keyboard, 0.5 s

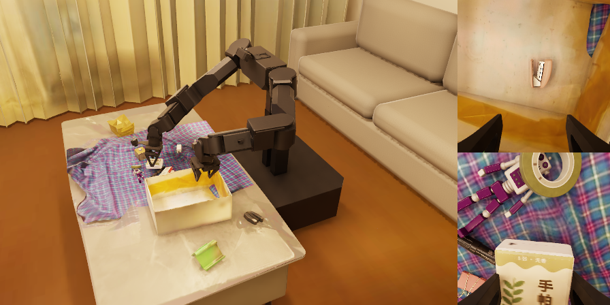R -353 1150 1604, -12 98 -18, 3 18 98, 53. L -102 1023 1324, -15 99 9, 87 9 49, 53. Base. Camera 1200, 0 56 83, 100 0 0

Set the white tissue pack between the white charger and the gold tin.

R> a8 r4 w4 j1 x3
